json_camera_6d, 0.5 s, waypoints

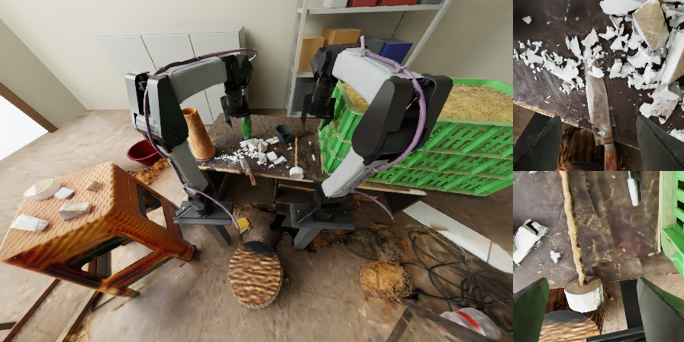R 233 -188 594, 16 29 95, 95 21 -22, 63. L -84 -212 640, -9 18 98, 97 -21 13, 52. Camera 547, -3 -65 -76
{"right": {"position": [0.233, -0.188, 0.594], "rotation": [0.260, -0.935, 0.240, 0.953, 0.208, -0.221], "gripper": 0.063}, "left": {"position": [-0.084, -0.212, 0.640], "rotation": [-0.227, -0.961, 0.158, 0.970, -0.208, 0.127], "gripper": 0.052}}

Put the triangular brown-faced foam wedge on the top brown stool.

{"right": {"position": [0.233, -0.188, 0.594], "rotation": [0.260, -0.935, 0.241, 0.953, 0.208, -0.221], "gripper": 0.063}, "left": {"position": [0.038, -0.178, 0.743], "rotation": [-0.078, -0.994, 0.074, 0.997, -0.076, 0.033], "gripper": 0.053}}
